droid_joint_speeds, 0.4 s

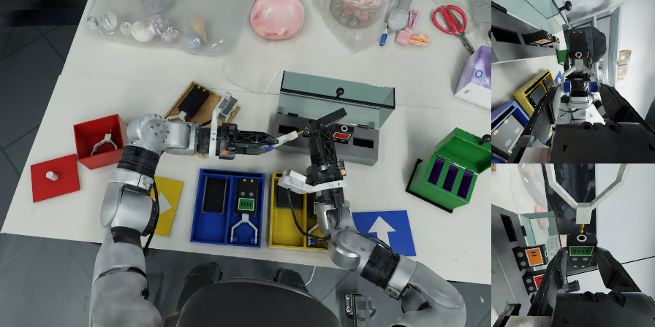R joints -46 -46 69 -14 -17 43 -39, 376 -78 144, 93 30 20, -17 -13 98, 40. L joints -62 35 -18 46 -86 77 -36, 334 9 147, 12 -99 -11, -19 -14 97, 54. Camera 94 17 692, 34 5 -94, 15 -99 0

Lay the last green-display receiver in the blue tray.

[0.00, 0.00, 0.00, 0.00, 0.00, 0.00, 0.00, 0.66, 0.09, -0.05, 0.17, -0.10, -0.21, 0.03, 0.37, 0.49]
